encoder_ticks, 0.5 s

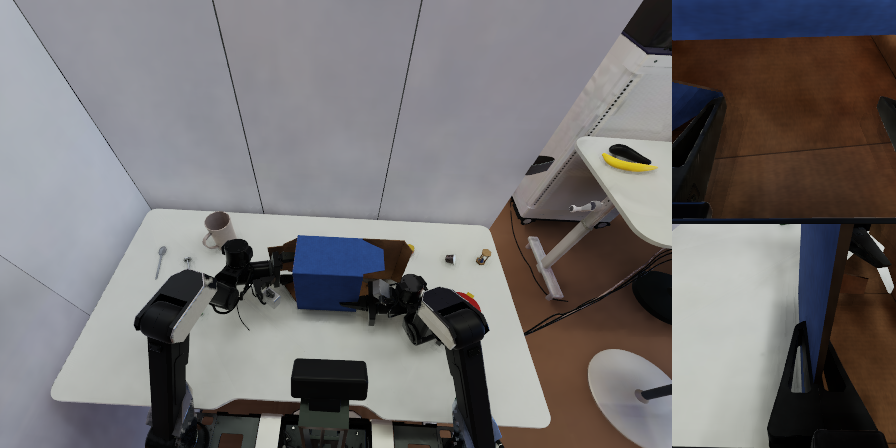R joints 23 131 -38 -85 68 -8, 315 -31 57, -1 100 -6, 100 1 0, 2. L joints -14 120 -49 -55 -59 104, 395 89 96, 27 -95 -13, -5 13 -99, 97. Camera -45 -3 853, 62 1 -78, 5 -100 3
2313,3533,1614,1076,2817,1957,2,1890,3410,1485,1417,1374,3229,97

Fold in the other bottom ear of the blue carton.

2310,3537,1612,1076,2813,1950,0,1982,3363,1535,1462,1282,3290,97
